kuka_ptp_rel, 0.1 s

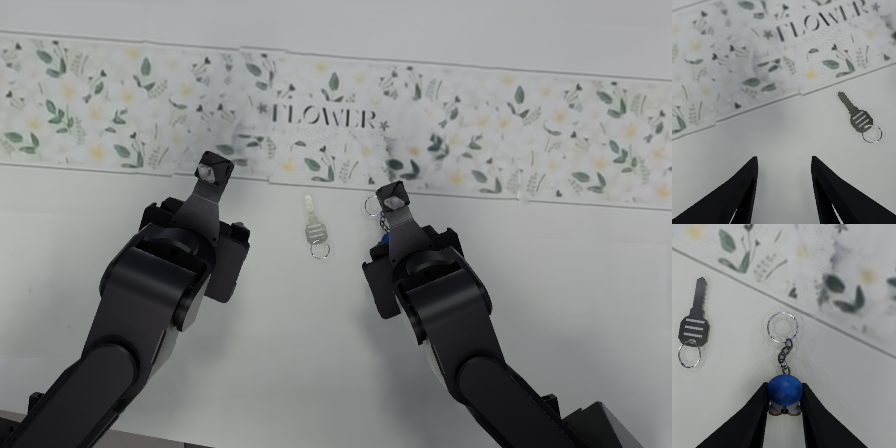R joints -21 11 42 -95 -17 -22 79, 430 -44 21, 39 16 -91, 36 -93 -1, 25. L joints 28 -29 -41 102 36 19 -78, 455 150 76, 41 -18 -89, -41 -91 0, 41. Camera 395 41 778, 8 -2 -100, -2 -100 2

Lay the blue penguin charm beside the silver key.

R: PTP_REL {A1 0.22, A2 0.03, A3 0.02, A4 0.58, A5 -0.02, A6 0.08, A7 -0.59}
R: GRIP(18.4)
L: GRIP(43.4)
